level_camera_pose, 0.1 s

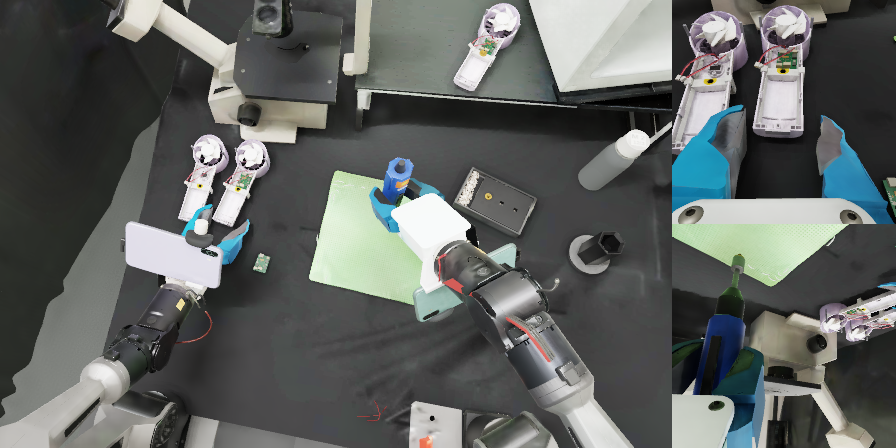R 86 681 289, -32 70 64, -88 2 -47, 31. L -203 865 311, 25 50 83, 96 0 -29, 52. Camera 881, 0 94 33, 100 0 0
R521670322468570564412502453031 L449716328525550583596500471052

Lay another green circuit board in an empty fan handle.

R521670322468570564412502453000 L449715330525549584596500472053
